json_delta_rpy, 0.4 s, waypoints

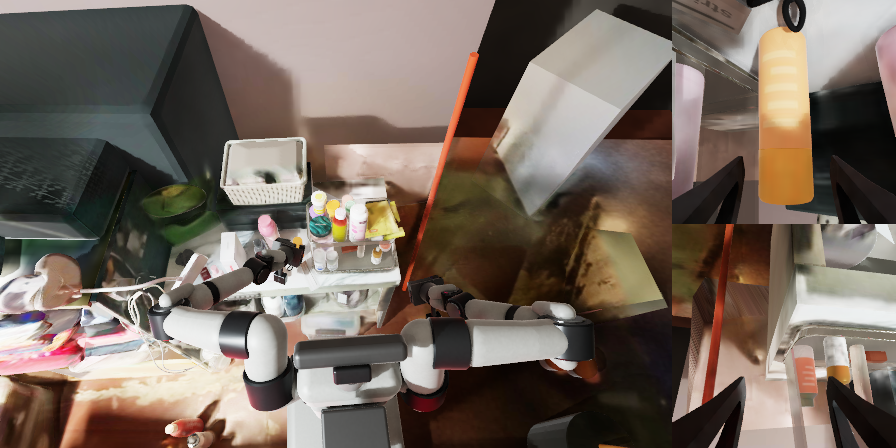R 296 -258 113, 61 11 -79, -17 99 1, 52. L 477 127 93, 69 -33 -65, 44 90 0, 53. Camera -126 28 1225, 51 -3 -86, -8 -100 -1

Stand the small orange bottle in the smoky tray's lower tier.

{"right": {"position": {"x": 0.1, "y": 0.2, "z": 0.0}, "grip": 0.57}, "left": {"position": {"x": 8.3, "y": -3.6, "z": -23.8}, "rotation": {"roll": 0.5, "pitch": 1.6, "yaw": -0.9}, "grip": 0.60}}
